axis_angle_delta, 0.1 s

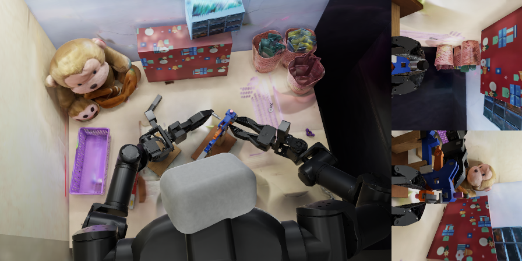R 456 -154 115, 59 78 -19, 78 -61 -9, 24. L 490 -63 148, 46 -89 -2, -3 -4 100, 20. Camera 6 15 1266, 35 -2 -93, -10 -99 -2

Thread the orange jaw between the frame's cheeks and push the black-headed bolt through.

right position: 0.0 0.0 0.0; rotation: 0.11 -0.52 0.85 0.1; gripper: 0.0
left position: -0.8 -0.4 -0.1; rotation: 0.81 0.05 0.58 0.6; gripper: 0.0
